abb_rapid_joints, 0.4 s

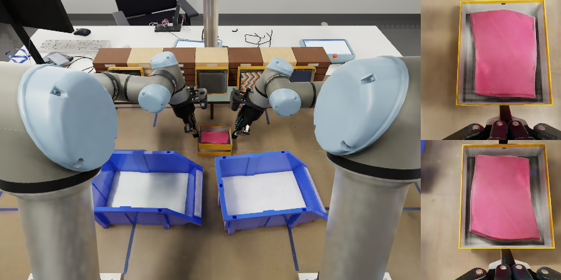R joints 93 -58 97 -123 -66 -88, 582 -94 51, -14 40 -91, 99 2 -14, 0. L joints -101 -122 -93 -59 74 78, 581 54 60, -13 -27 -95, -99 -2 14, 0. Camera 0 0 759, 62 0 -78, 0 -100 0
T_ROB_R: MoveAbsJ [93.2,-58.3,97.2,-122.6,-66.0,-87.6], vmax, fine, tool0;
T_ROB_R: g_MoveTo 0.0;
T_ROB_L: MoveAbsJ [-100.7,-122.5,-93.0,-59.1,73.8,78.4], vmax, fine, tool0;
T_ROB_L: g_MoveTo 0.0;

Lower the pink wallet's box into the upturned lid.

T_ROB_R: MoveAbsJ [94.4,-58.7,98.3,-126.2,-69.6,-85.4], vmax, fine, tool0;
T_ROB_L: MoveAbsJ [-99.5,-123.0,-96.1,-52.9,70.2,80.3], vmax, fine, tool0;
